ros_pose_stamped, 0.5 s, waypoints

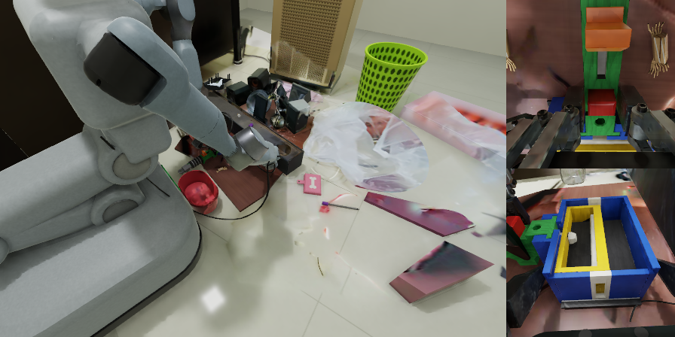R 406 137 39, -4 89 -46, 100 6 1, 101. L 318 169 33, 17 1 -99, -6 100 0, 26. Camera -97 -660 893, 43 53 -74, 77 -63 0
right_pose: {position: {x: 0.4062, y: 0.1366, z: 0.0392}, orientation: {x: -0.584, y: -0.622, z: -0.362, w: 0.375}}
right_gripper: {position: 0.1007}
left_pose: {position: {x: 0.3181, y: 0.1693, z: 0.0332}, orientation: {x: -0.031, y: 0.996, z: 0.002, w: 0.086}}
left_gripper: {position: 0.0260}

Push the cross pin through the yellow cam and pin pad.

right_pose: {position: {x: 0.4149, y: 0.0666, z: 0.0624}, orientation: {x: -0.633, y: -0.575, z: -0.379, w: 0.354}}
right_gripper: {position: 0.1013}
left_gripper: {position: 0.0000}
